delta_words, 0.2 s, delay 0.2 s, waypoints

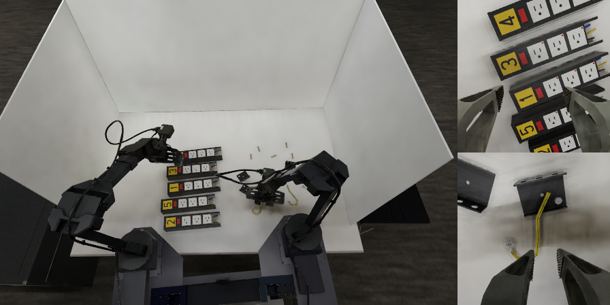R 124 1019 327, 1 100 -2, 98 -1 -19, 21. L -252 888 462, 15 97 19, 96 -10 -25, 68. Camera 1071, -2 87 49, 100 2 0

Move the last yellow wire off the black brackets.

R left 2 down 1 away 2 tipaway 0 open 1 L right 0 tipaway 0
